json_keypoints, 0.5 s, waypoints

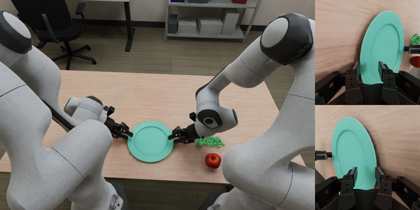R 332 -31 40, 1 73 -69, 0 -69 -73, 36. L 331 209 39, 0 -73 -69, 0 -69 73, 36. Camera -173 22 880, 65 4 -75, 8 -100 1
{"right": {"points": [330.8, -118.1, 122.1, 331.8, -11.7, 60.0, 331.5, -50.2, 19.3]}, "left": {"points": [330.8, 296.6, 121.6, 331.3, 190.3, 59.2, 331.2, 228.7, 18.8]}}

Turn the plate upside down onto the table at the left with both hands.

{"right": {"points": [330.7, -117.4, 116.8, 330.6, -12.8, 51.7, 330.9, -52.5, 12.1]}, "left": {"points": [331.6, 293.7, 116.3, 331.4, 188.6, 52.0, 331.4, 227.8, 12.2]}}
